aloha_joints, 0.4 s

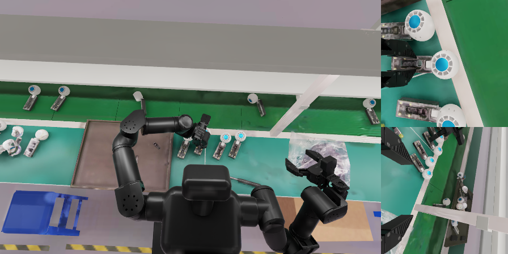R joints 26 -21 -75 -153 0 73 97, 265 -445 270, 73 34 -59, 40 -91 -2, 108. L joints -88 23 -107 -97 159 30 68, 371 -13 37, 0 1 -100, -34 -94 -1, 24. Camera -33 44 1276, 39 0 -92, 3 -100 1
[-1.540, 0.405, -1.870, -1.691, 2.769, 0.530, 1.188, 0.22, 0.459, -0.362, -1.308, -2.666, 0.006, 1.274, 1.685, 1.00]

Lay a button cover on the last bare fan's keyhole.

[-1.563, 0.416, -1.859, -1.709, 2.801, 0.539, 1.208, 0.23, 0.459, -0.362, -1.308, -2.666, 0.006, 1.274, 1.685, 1.00]
